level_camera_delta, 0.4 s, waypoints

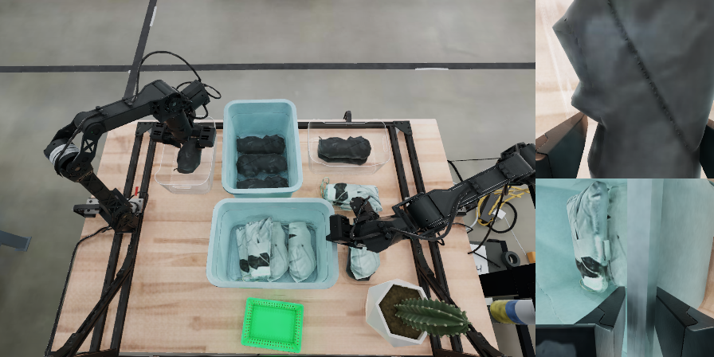R 155 760 173, -68 73 3, 73 68 -2, 16. L -260 814 479, 0 100 0, 99 0 -12, 62. Camera 934, -1 91 41, 100 1 0

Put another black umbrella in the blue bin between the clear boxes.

R500500500500500500484 L574399477511543485459
